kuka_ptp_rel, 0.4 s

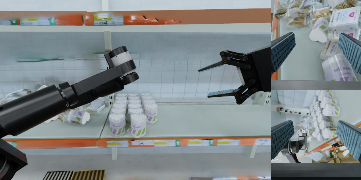R joints 54 9 -110 124 70 83, 458 -210 226, 66 63 -41, -21 -37 -90, 70. L joints -26 108 -31 141 -125 93, 590 310 87, 32 85 -42, 93 -35 0, 71. Torso joints 54. Base. Camera 93 0 318, 95 0 -30, 0 -100 0

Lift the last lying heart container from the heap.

R: GRIP(72.8)
L: GRIP(73.2)
SET_base({forward 2.2, left -19.2, turn_left 0.00})
